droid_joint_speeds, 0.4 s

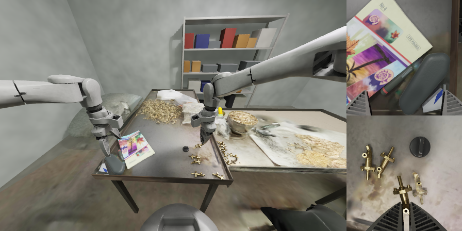R joints 70 -36 -133 -106 43 -37 55, 493 -161 82, -1 0 -100, 97 23 -1, 9. L joints -84 79 141 -118 -10 32 -78, 434 366 121, 0 0 -100, -100 6 0, 110. Base. Camera 49 25 573, 84 0 -54, 0 -100 -1

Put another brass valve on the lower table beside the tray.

[0.00, -0.04, 0.03, -0.01, -0.03, -0.02, 0.03, 1.00, 0.00, 0.00, 0.00, 0.00, 0.00, 0.00, 0.00, 0.09, 0.000, 0.000, 0.000]
